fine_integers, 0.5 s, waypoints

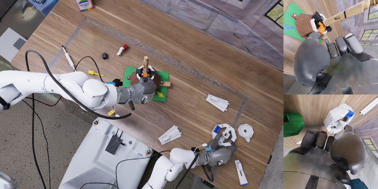R 500 -493 60, 76 -11 -64, 13 99 -1, 39, tips -39 -142 238, -37 -191 240, -13 -152 139, 9 -147 136, 26 -157 126. L 514 -38 206, 66 25 -71, 36 -93 0, 25, tips -35 141 237, -34 174 237, -12 143 142, 9 141 144, 23 151 131. Camera 318 -134 956, 20 11 -97, 48 -88 0
49952,-49313,5992,1479,22629,-771,3944,-3930,-14203,23801,-3699,-19072,23976,-1346,-15179,13914,874,-14719,13611,2632,-15699,12574,51418,-3837,20620,-27391,-5062,-11312,2534,-3508,14127,23719,-3440,17414,23655,-1184,14348,14230,923,14143,14383,2331,15098,13136

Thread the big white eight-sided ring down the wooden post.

52036,-49684,3995,1519,22615,-754,4233,-3888,-14291,23784,-3692,-19054,23973,-1347,-15182,13912,874,-14719,13611,2632,-15699,12574,51415,-3826,20606,-27393,-5068,-11331,2755,-3491,14181,23697,-3420,17349,23631,-1186,14351,14226,923,14143,14383,2331,15098,13136
